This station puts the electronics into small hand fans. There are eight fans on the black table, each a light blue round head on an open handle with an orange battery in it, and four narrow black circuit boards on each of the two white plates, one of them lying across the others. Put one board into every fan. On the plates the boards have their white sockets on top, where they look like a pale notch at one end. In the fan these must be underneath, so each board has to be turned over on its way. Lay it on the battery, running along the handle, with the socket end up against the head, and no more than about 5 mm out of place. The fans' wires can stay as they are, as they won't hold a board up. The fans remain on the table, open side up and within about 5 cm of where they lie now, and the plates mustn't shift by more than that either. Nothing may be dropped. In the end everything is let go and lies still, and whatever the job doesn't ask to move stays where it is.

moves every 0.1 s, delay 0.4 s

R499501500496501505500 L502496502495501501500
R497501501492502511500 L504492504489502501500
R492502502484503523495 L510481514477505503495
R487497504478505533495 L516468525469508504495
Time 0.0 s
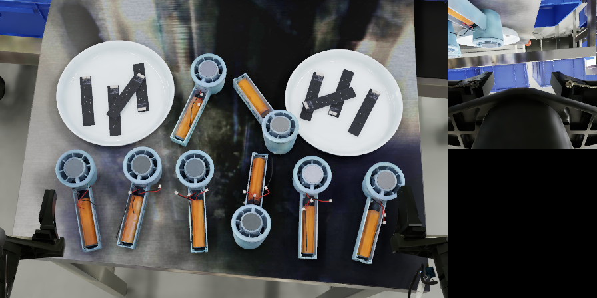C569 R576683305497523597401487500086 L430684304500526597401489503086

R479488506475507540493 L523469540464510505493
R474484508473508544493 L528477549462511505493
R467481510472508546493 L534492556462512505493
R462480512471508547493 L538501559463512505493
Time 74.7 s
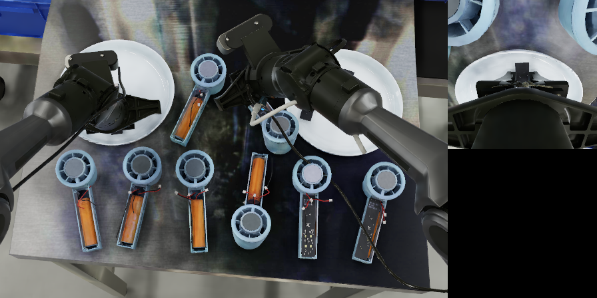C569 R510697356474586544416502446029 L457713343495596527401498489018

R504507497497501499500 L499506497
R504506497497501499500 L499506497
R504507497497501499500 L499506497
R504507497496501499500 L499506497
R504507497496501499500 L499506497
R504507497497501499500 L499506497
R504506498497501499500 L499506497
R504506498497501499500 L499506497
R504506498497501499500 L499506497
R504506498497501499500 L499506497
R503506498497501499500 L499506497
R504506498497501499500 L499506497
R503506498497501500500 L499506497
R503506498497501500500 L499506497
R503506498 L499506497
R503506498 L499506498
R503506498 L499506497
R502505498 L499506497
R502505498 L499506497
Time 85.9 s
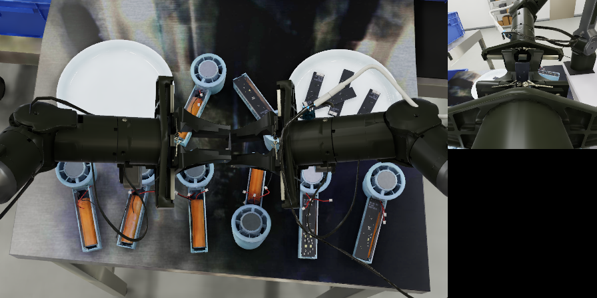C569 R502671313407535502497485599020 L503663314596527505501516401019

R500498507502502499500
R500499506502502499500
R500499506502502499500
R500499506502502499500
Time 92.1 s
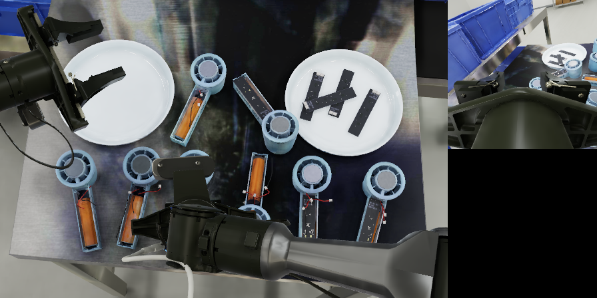C569 R491698299496595532400498492019 L464657346581531550541532415054

R498494507504498501500
R498495506504499501500
R498496504503499501500
R499496502
R499497501
R499497501
R499497501
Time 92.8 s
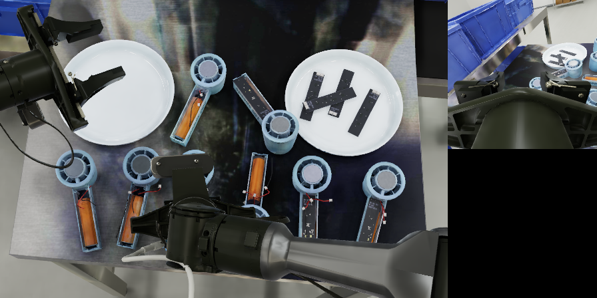C569 R490698300496594535400499491019 L464657346581531550541532415054

R499497501
R499497501
R499497501
R500498500
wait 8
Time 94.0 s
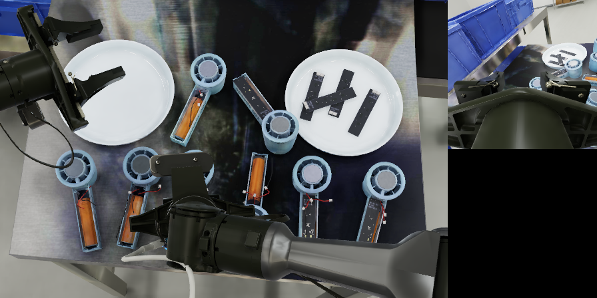C569 R490697301495593536400498491019 L464658346581531550541532415054

hold
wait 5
R501506500499500499490
R502512500497501498490
R504519501496501497490
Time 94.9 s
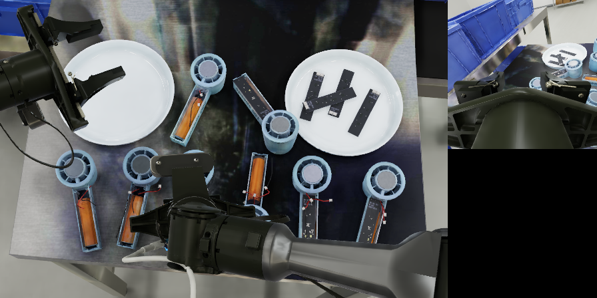C569 R490697301495593536400498491019 L464658346581531550541532415054

R505525501495501496490
R505525502495501496490
R504521503495501497490
R501514505496501499490
R500510506
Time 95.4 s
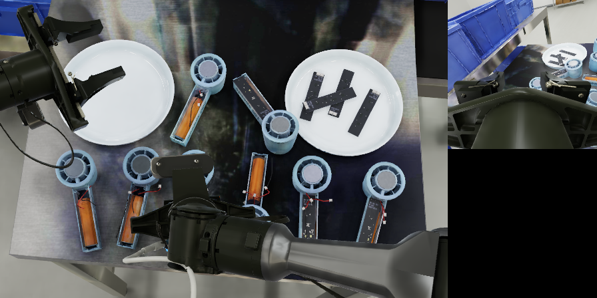C569 R490699301495594535400498491019 L464658346581531550541532415054

R500509505
R501510504
R501510503499501498490
R502510503
